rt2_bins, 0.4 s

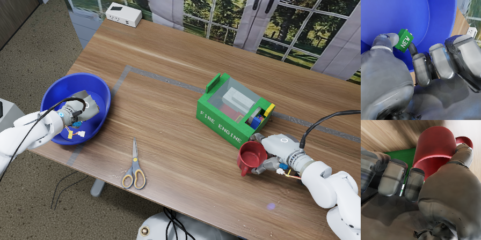R 516 -94 110, -4 17 -99, -95 -31 -2, 86, tips -69 -114 234, -68 -219 233, -23 -142 136, -2 -144 133, 17 -151 126. L 466 507 84, 16 59 -79, 98 -17 7, 21, tips -75 149 217, -78 181 220, -45 148 126, -24 150 123, -4 157 116. Camera 111 14 1034, 43 16 -89, 35 -94 0

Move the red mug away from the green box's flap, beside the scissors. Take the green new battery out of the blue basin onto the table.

0 126 164 130 127 129 126 138 128 128 128 128 128 128 128 128 128 128 128 128 128 128 128 120 101 140 128 130 99 255 128 128 128 128 128 128 128 128 128 128 128 128 128 128 128
